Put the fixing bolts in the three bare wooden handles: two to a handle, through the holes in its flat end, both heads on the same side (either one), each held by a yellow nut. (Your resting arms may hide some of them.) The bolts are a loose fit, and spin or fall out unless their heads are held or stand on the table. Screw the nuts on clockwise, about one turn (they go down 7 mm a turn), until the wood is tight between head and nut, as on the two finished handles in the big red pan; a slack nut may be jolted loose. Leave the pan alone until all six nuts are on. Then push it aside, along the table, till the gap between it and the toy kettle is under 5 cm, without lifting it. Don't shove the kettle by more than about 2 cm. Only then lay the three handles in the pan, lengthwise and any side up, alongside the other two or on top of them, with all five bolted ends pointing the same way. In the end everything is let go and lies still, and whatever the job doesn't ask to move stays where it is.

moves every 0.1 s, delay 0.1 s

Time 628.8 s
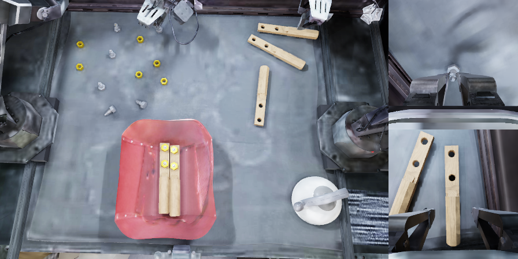C573 R587696392475597499481494402051 L479703394505600501554497584008

L522456479501530498493
L533473464500547499493
L541494454500556499493
L543506451500558499493
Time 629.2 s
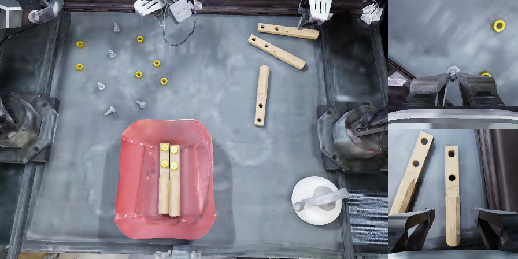C573 R587696392475597499481494402051 L483692387506600499582496557008

L531524465500542499493
L519540476499527501493
L506542488499512502493
L500535493499505503493
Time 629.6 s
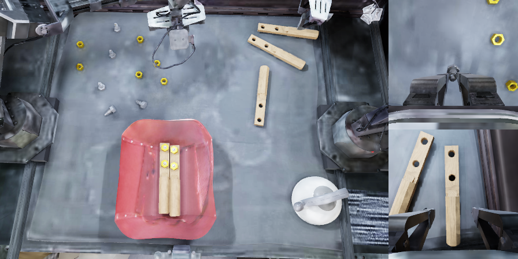C573 R587696392475597499481494402051 L493697376508600497599493512008

L498525494499502502493
L498520494498501502493
L498516494498501503493
L498514493498501503493
